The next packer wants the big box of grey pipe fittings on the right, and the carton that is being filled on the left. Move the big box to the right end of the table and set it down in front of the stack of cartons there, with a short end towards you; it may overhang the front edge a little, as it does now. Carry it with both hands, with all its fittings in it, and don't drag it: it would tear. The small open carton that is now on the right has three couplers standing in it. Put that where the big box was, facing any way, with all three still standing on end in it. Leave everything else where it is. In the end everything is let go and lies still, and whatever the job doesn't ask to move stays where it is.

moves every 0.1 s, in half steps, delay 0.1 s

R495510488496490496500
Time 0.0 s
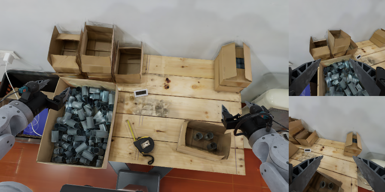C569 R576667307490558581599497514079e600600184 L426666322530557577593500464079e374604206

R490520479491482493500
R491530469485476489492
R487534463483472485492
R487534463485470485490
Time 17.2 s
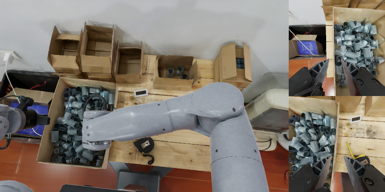C569 R467699294501597526600501495031e543617285 L403699300509595528599495487033e371603217

R489502487500506500500e471470513 L496506496e497492512
R492498501504504498500 L494504499
R492500499502504498500 L496504496498500502500
R494502495500504498500 L496504498
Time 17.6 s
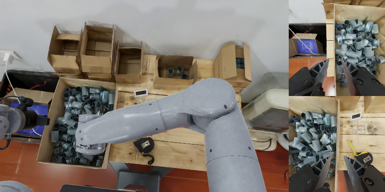C569 R465699292502597526600501491031e539615286 L402700299509596527599494488033e371602218

R493502491498504498500e477472508 L498504498496500500500
R493502491500506500500e475466510 L498504496
R497496506
hold
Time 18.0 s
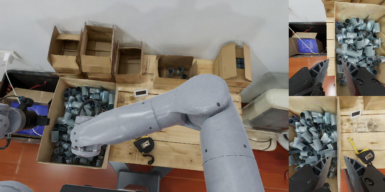C569 R464700291503597526599501487031e535612287 L402701299509596525599494488033e371601219

hold
hold
R506514503 L502514502
R507528507 L506526505
R507536509 L505532510
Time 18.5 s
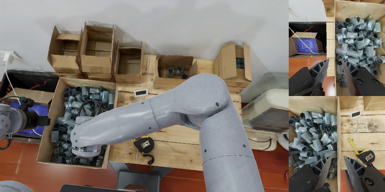C569 R464702291503596526599501488031e534612287 L402704299509596525599494488033e370600222

R507536509e492502499 L503532510
R505532506e490498501 L503528508
R505524508 L503522506
R503518506 L500518504
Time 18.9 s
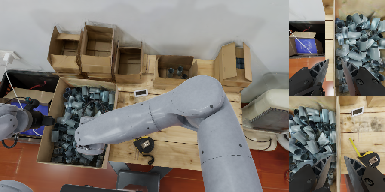C569 R465708293503596526599501487031e533613287 L403709301508596525599494488033e370598231

R502516502 L500514504
R500514502 L502512502
R500512502 L502510504
R500512502 L500510502
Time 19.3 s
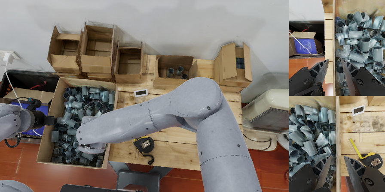C569 R465711294503597526599500487031e533614286 L403712302508596525599494488033e370596236

R500512502 L500510502
R502512502 L500510500
R500508500 L500506500
R500504500500498500468 L500504498500500500467
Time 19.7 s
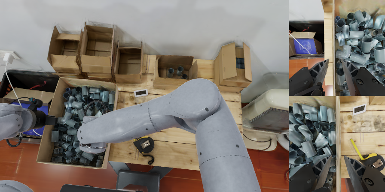C569 R465713294503597526599500487031e533615286 L403714302508596525599495488033e370594240

R500500498500498500468 L502502500500500500467
R502500500500500500482 L502500500500500500481
R504500500 L500500500
R504500500
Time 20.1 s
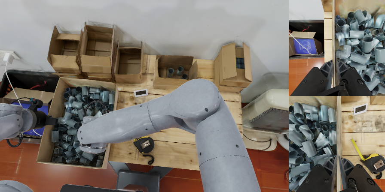C569 R464713294502596526599501488004e533615286 L403714302508596525599495488005e370594241

R504500500
R504500500
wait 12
R502488500 L500486500
R500474500 L500472500
R501454506 L501450508
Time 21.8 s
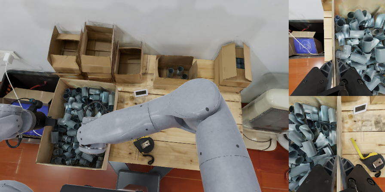C569 R464711293502597525599501488004e533614286 L403713301508597524599495487005e370595237

R501440510 L501436514
R503442510 L503438514
R501448510 L501444512
R501470508 L501466510
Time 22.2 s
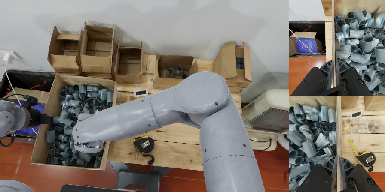C569 R464701293503597525599500488004e535609288 L403702301508597524599495488005e370601224

R501490508 L501486510
R500498504 L501494506
R500500504 L501494506
R500500504 L501494506
R500500504 L499494506
L501496506
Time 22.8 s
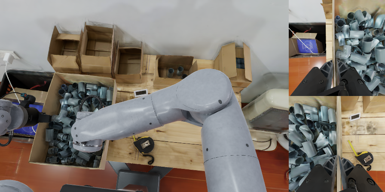C569 R464698294503597526599501488004e535607288 L403700301508597525599495488005e370602222

L500498504e499494506
L500498504
hold
hold
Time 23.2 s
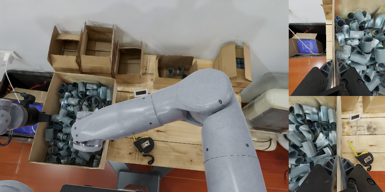C569 R464698294502597526599501488004e535607288 L403699302508596525599495488005e371602221

hold
Le505524488
Le514548473
Le519562466
Le521560470
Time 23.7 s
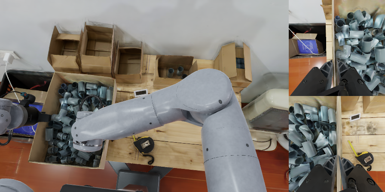C569 R464698294502597526599501488004e535607288 L403699302508597525599495487005e372606219

hold
hold
hold
hold
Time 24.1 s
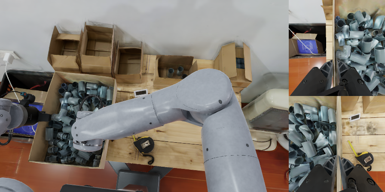C569 R465698294502597526599501488004e535607288 L403699302509596525599494488005e374612216

hold
hold
hold
R522500496 L522502496
R544500496 L544502494
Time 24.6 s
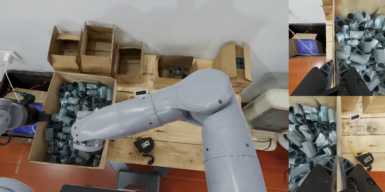C569 R465698294502597526599501488004e536607288 L404699302508596525599495488005e374612217

R564500496 L564502494e489482533
R572498498 L572500496e482466552
R572500494 L571500490
R572500494 L571500490
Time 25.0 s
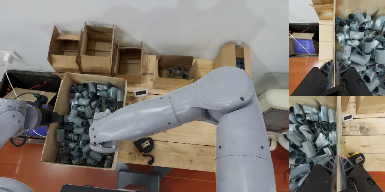C569 R479699293503597526599501488004e548604288 L418700300508596525599494489005e372610224

R574498496e560470493 L574500494e499500554
R576498497e561470489 L576498495e509532537
R546496500 L546496500
R548498500 L550498502
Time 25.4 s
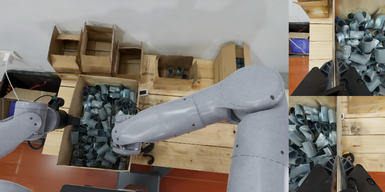C569 R492699292502597526599501488004e560600286 L431700299508596525599494489005e373614231

R562500499500498498497 L564500496
R580500495 L582500495
R552500497 L552496501
R552500497 L552496501e522538520
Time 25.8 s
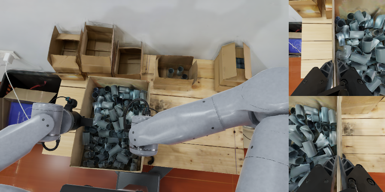C569 R502699291502597526599500489004e568597283 L441700298508597525599495489005e378625231

R564500496 L564496498e533550529
R580500495 L580496497
R552500497 L552496501
R552500497 L554496501502502500496
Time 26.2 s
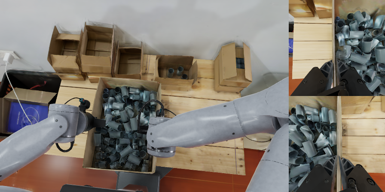C569 R514699290503597526599500489004e579594277 L453700297508597524599494489005e385635236

R564500498 L564496500e539540537
R580500495e567484444 L582498497e546540544
R550498498e545492460 L551496504
R550498498 L552496501
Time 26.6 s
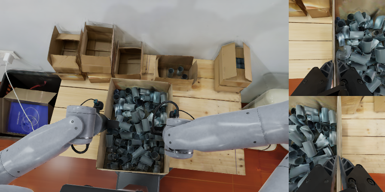C569 R525699289503597526599500490004e587591270 L463700296508597524599495490005e392641241

R564498498 L564496500
R580500495 L580496497e540514567
R550500500 L552494501e512488567
R548498502 L549492506504504500496
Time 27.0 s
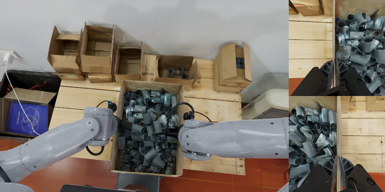C569 R537699288503597525599500489004e597588259 L476701294508597524599494490005e400645250

R562498501 L562494503
R578498497 L578494499e545474604
R548496502 L549492506506506501496e529472578
R549498504 L549492508506506501496
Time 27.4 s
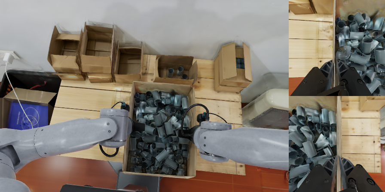C569 R548699287503597525599500489004e603586248 L487701293508597524599494491005e406642265

R562498503 L562496501
R578500499 L578494499502506502496e571478576
R551498506 L551492506504506502496e545472560
R551496506e516516428 L551492508506506499496
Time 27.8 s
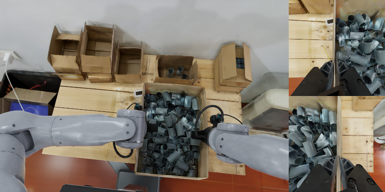C569 R559699286503597525599500489004e607587234 L498701293507597523599494491005e415639275

R565498504 L564494500504504500496
R578500501502502500497 L580496495e580486543
R551498504 L552494501504504502496e554474541
R551498506502506502497 L551492506506506501496
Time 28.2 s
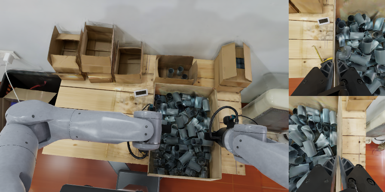C569 R570699285502597525600500491004e609592219 L508701291507597523600494492004e425637281

R565498504 L564494500504504500496
R581498505 L580494495
R553496505504504500496 L552494499e555472527
R553496505 L552492499e557464529
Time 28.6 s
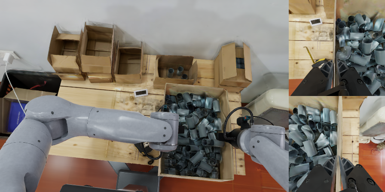C569 R581700284502597524600501491004e608600205 L519701291507597523600494492005e437636284

R566496502 L565492504506506501496
R582496501 L582492497506506499496
R552498499 L552494495
R552504499e502486500 L552500495e555468511
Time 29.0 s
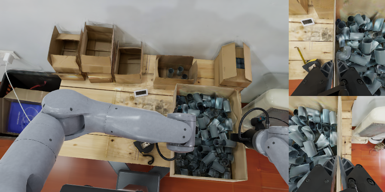C569 R593700283501597525599501490004e606602198 L531701290507597524599494492005e450632287

R562508501e505480506 L562508495e569464510
R562508501 L562500501506506499496
R542518500 L542514498
R530528501 L530524499
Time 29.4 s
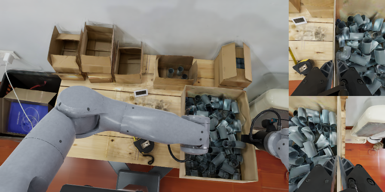C569 R602702283501597526599502490004e606600199 L541704290508597524600494492005e458629287

R522528502 L522526496e532484499
R520522502 L518520496e528478504
R515512507 L514508505506506501496
R510510505 L510508501504504502496
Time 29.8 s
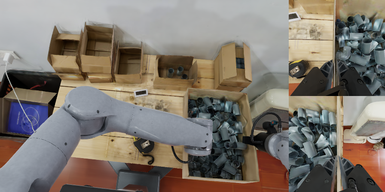C569 R604707283501597525599501490004e607599203 L543709289508597524600494492005e462628286

R508510505 L508510501
R506510503 L506512501
R504508504 L504510502e510486505
R503506506 L502510502e511484507
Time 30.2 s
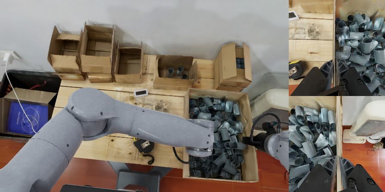C569 R605710282502597525599501490004e608598206 L544711289507597524600494492005e464628285

R503506506 L503508506504504502496
R503508506 L502508504
R501504506 L500506502
R502500504
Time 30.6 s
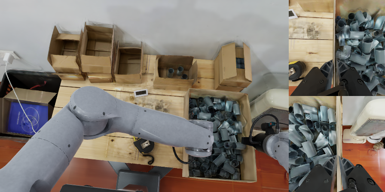C569 R605712282502597525599501490004e608597208 L544713289507597524600495492005e465627286

R503498506
R503498506
R503498506
R503498506
R503496506
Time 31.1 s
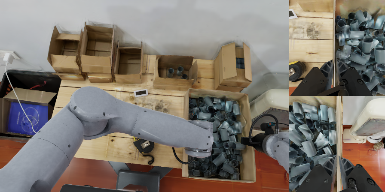C569 R605712282502597525599501490004e609597209 L544713289507597525600495492005e465627286

R503496506
R502498504
hold
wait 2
R502498502500500500525 L502500500500502500524
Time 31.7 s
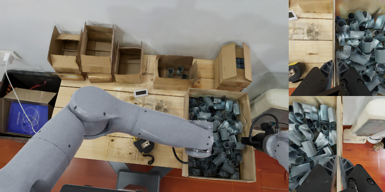C569 R605712283502597525600501490004e609596209 L544713290507596525599495491005e465627286

R502498502500500500525 L502500500500502500524
R494500499500500500517 L500502500500500500517
R490502495
R490502497
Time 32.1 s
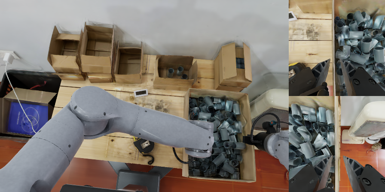C569 R607711284504596526599499490027e609596209 L544712290507596526599495490027e465627286

R494502497
R496502498
R496502498
hold
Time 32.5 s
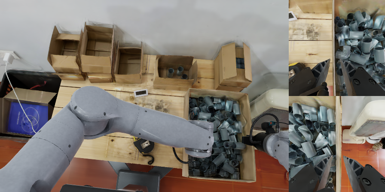C569 R606712283503597526599500490027e608597208 L544713290507596526599495490027e465627286

hold
hold
R499478494 L497484494
R499454486 L497470490
R491424491 L493444487
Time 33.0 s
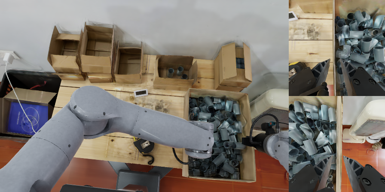C569 R606709282503597524600499491027e608598205 L544711289507596525599495490027e465626287

R483408489 L486426483
R472438506504488502500 L467434491500500498505
R468474521504476502500e509474515 L448454501500500498505e457452538
R473492516500478500500e515470531 L450472506e467448533
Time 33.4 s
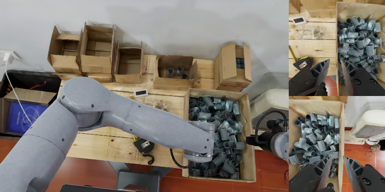C569 R601695282501596526600500496027e604601194 L539699285508597524599495491030e460621291

R464498521498474498500 L447482517504502502506
R451500532498470498500 L435492516504502502505
R455498534500474500500 L439496513
R453500534498474500500 L441496511502500502505e455464518
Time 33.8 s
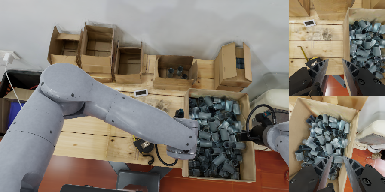C569 R593694287496597526599500515027e607596202 L528696288507596526599495490036e451614296

R449502539498470498500 L435496514502500502505e451456516
R459500536500474498500 L439494517
R459502536500474500500 L439494513500498500506
R453504540500470500500 L433494512500498500506
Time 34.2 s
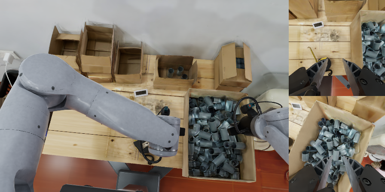C569 R582695295490597524594501535027e609593215 L515695290507596527599496490043e440608298

R461502536500474498500 L439496511e452468504
R461502536500474498500 L441496511502500502506e454466502
R455504542498470498500 L433494516504502502505
R461504538498474498500 L439496511
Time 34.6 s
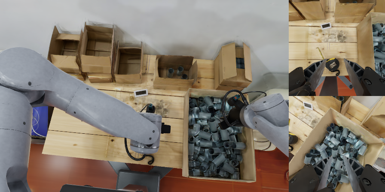C569 R574695302487597522586500551027e609591226 L504695292506596528599497490049e431603299

R461504542500472498500 L439494511500498502505
R456504546500470498500 L433494512500500502505
R463502541500474498500 L441496511
R462502544500474498500 L439496511502498500506
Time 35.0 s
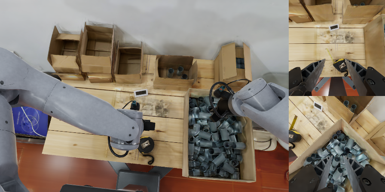C569 R565695311483597518573500568027e605588243 L490694295505596528599498490054e417599296

R458504550500470498500 L433494512502498500506
R462504545502474500500 L439496509
R464506547502474500500 L441494511500500502505
R460506552500470498500 L433494512500500502505
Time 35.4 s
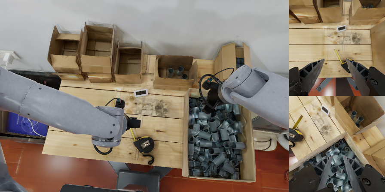C569 R557697320479597515559500581027e599587255 L478694297505596529599498490061e405596291

R464504547500474498500 L441494511e438494459
R462506549500474498500 L441494509502498500506e438498453
R461508556500470498500 L434496508502498500506
R464506549502474498500 L440496507
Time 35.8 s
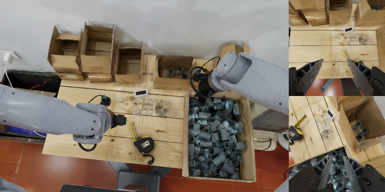C569 R549698330477597510541501591027e590588267 L465693299504595530599499490069e393593282

R464506549502476498500 L441494511500498502505
R464508549500474500500 L441494511500500500505
R464506549500476500500 L443496509e450502438
R480504528500486498500 L466496505e470506460
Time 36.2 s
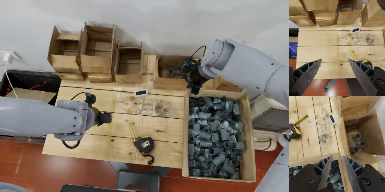C569 R542699339476597506524500597027e581590276 L453692301504595530599500489073e384592273

R484504523500488498505 L476498502502496500505
R484504523500488500505 L478496504502500500505
R484504525502488500500 L476498502
R486504519500490500500 L480496506
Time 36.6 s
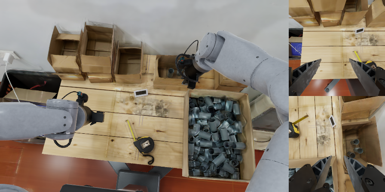C569 R540699343476597504517500599032e575592280 L449692302503595530599500490077e380592267

R489502517500494498500 L482498504
R491502513500494498500 L486498503
R491500511500494500500 L488498503
R493502511500496500500 L488498505
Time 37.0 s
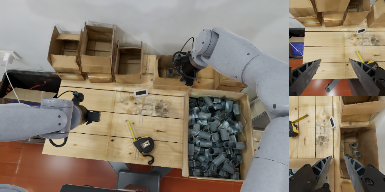C569 R537700346476597502511500599032e570594283 L446692302504595530599499490077e378592263

R495502510500496500500 L488498505
R493500511500494500500 L488498503
R495500508 L492498503
R496500504 L496498502
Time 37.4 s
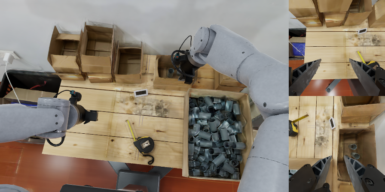C569 R536700347476597501508501600032e568595284 L444692303504595530600499490077e377591261

hold
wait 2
R498514502
R494528501
R488552497
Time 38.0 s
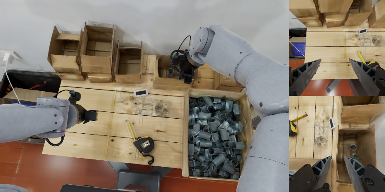C569 R536703348476597501508501600032e566598284 L444692303503595530600499490077e377591261

R484560499
R488544497
R488536499
R490534503
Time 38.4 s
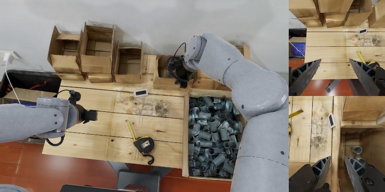C569 R533712348476597501508500600032e562605285 L444692303503595530600499490077e377591261

R488534501
R490528501
R492520501
R494516499
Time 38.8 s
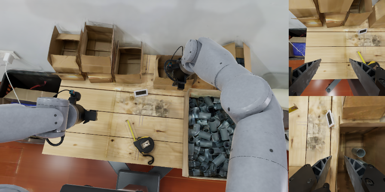C569 R532717348476597502508500600032e558610285 L444692303503595530600499490077e377591261

R496514500
R496512500
R496512500
R494510501
